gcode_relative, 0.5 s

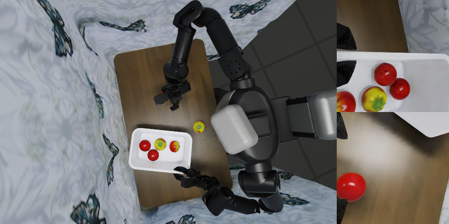R 307 -197 154, 30 8 -95, 27 -96 0, 89. L 334 216 168, 64 -19 -74, -29 -96 0, 15. Camera 321 -65 1444, -1 -5 -100, -98 18 0

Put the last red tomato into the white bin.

T1 G91 G1 X-7.0 Y-40.6 Z-48.0 A0.2 B-0.6 C-1.4 S89.1
T2 G91 G1 X0.0 Y0.0 Z0.0 A0.0 B0.0 C0.0 S8.8
